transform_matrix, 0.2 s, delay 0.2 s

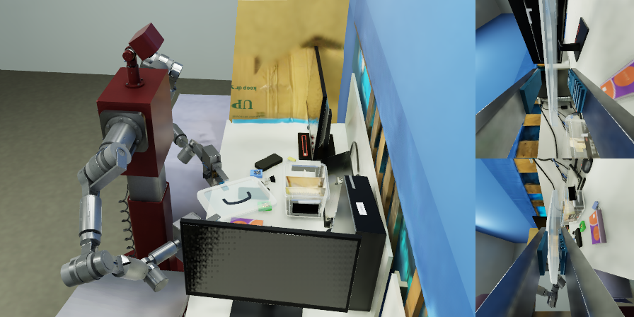R 296 -222 179, 63 77 -1, -1 0 -100, 11. L 301 -9 174, 53 -85 0, 1 0 -100, 35. Camera 503 -1498 1314, -9 82 -56, 99 10 0
right matrix: 0.773 -0.008 0.634 0.296 -0.634 -0.001 0.773 -0.222 -0.006 -1.000 -0.006 0.179; gripper: 0.011
left matrix: -0.849 0.006 0.528 0.301 -0.528 0.004 -0.849 -0.009 -0.007 -1.000 0.000 0.174; gripper: 0.035

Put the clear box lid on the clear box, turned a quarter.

right matrix: 0.773 -0.008 0.634 0.296 -0.634 -0.002 0.773 -0.222 -0.005 -1.000 -0.007 0.179; gripper: 0.000
left matrix: -0.849 0.005 0.528 0.303 -0.528 0.002 -0.849 -0.012 -0.005 -1.000 0.001 0.175; gripper: 0.034
